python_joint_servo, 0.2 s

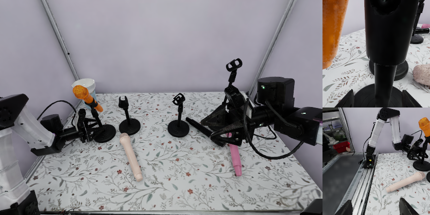R joints 29 69 47 -1 -70 -13, 177 -116 279, -18 97 -14, 98 16 -14, 59. L joints 13 121 36 63 68 19, 389 326 63, 54 -83 -13, -84 -55 2, 60. Camera -91 9 579, 77 2 -64, 2 -100 -1
right.servo_j([0.509, 1.206, 0.815, -0.010, -1.227, -0.225])
right.gripper.move(0.059)
left.servo_j([0.222, 2.118, 0.631, 1.098, 1.185, 0.334])
left.gripper.move(0.060)

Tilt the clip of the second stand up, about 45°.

right.servo_j([0.509, 1.206, 0.814, -0.010, -1.227, -0.225])
right.gripper.move(0.060)
left.servo_j([0.232, 2.120, 0.645, 1.124, 1.203, 0.301])
